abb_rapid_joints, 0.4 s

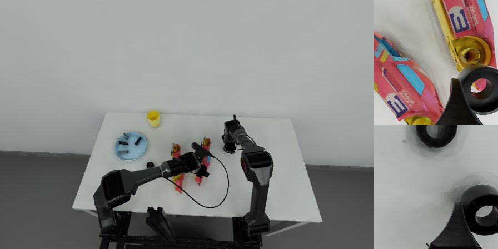R joints 12 121 -85 -7 59 93, 405 -238 44, 2 -8 -100, -98 -18 0, 46. L joints -63 106 -88 13 60 -36, 231 -61 150, 30 -14 -94, -53 -85 -5, 46. Camera -134 -39 1023, 57 3 -82, 5 -100 -1
T_ROB_R: MoveAbsJ [12.4,121.4,-85.1,-6.5,59.3,93.1], vmax, fine, tool0;
T_ROB_R: g_MoveTo 46.4;
T_ROB_L: MoveAbsJ [-63.2,106.2,-87.9,13.0,59.9,-36.1], vmax, fine, tool0;
T_ROB_L: g_MoveTo 46.3;

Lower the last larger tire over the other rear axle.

T_ROB_R: MoveAbsJ [12.5,121.2,-85.6,-6.2,60.3,92.8], vmax, fine, tool0;
T_ROB_R: g_MoveTo 35.7;
T_ROB_L: MoveAbsJ [-63.3,105.2,-88.6,13.0,60.7,-36.3], vmax, fine, tool0;
T_ROB_L: g_MoveTo 35.2;
